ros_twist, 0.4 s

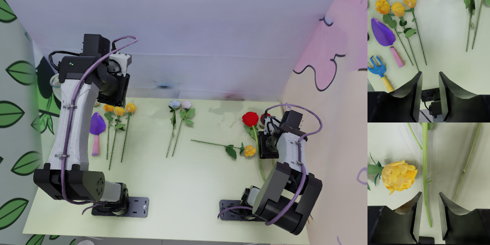R 202 -305 44, 35 5 -94, 6 -100 -3, 26. L 269 220 274, 45 -9 -89, -22 -98 -1, 26. Camera -157 0 870, 52 1 -86, 3 -100 0

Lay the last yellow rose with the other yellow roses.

right_twist: {linear: {x: 0.137, y: -0.031, z: 0.225}, angular: {x: 0.00, y: -0.26, z: -0.14}}
right_gripper: {position: 0.026}
left_twist: {linear: {x: -0.010, y: -0.301, z: -0.013}, angular: {x: 0.07, y: 0.10, z: -1.48}}
left_gripper: {position: 0.026}
